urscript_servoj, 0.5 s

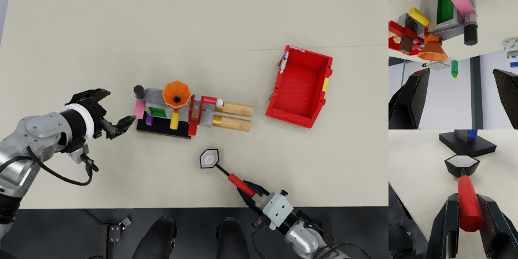R joints -10 -87 64 -20 47 -41 1, 218 -111 55, 59 77 -24, 80 -60 5, 17. L joints -145 84 -116 -2 77 -51 24, 325 146 238, 56 -43 -71, 62 79 1, 64. Camera 137 -6 823, 26 2 -97, 8 -100 0
servoj([-0.1726, -1.5177, 1.1196, -0.3565, 0.8261, -0.7205, 0.0243]) # right
rq_move(202) # right
servoj([-2.5317, 1.4708, -2.0301, -0.0388, 1.3456, -0.8869, 0.4239]) # left
rq_move(56) # left

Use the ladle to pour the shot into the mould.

servoj([-0.2031, -1.5009, 1.2042, -0.3147, 0.8544, -0.7711, 0.0272]) # right
rq_move(250) # right
rq_move(58) # left
